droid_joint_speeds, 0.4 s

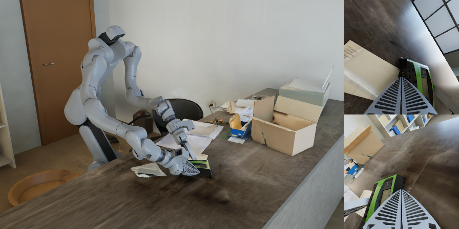R joints -30 -48 -14 -63 46 -43 47, 614 -308 42, 54 61 -57, 33 -78 -53, 0. L joints 46 -18 30 -88 -57 21 52, 567 -185 43, 65 -32 -69, 31 -72 62, 0. Camera 987 -1664 856, -33 88 -34, 94 35 0

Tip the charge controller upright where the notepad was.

[0.03, 0.01, -0.03, 0.07, -0.03, 0.04, 0.04, 1.00, -0.08, 0.14, 0.14, -0.01, -0.19, -0.13, 0.08, 1.00]
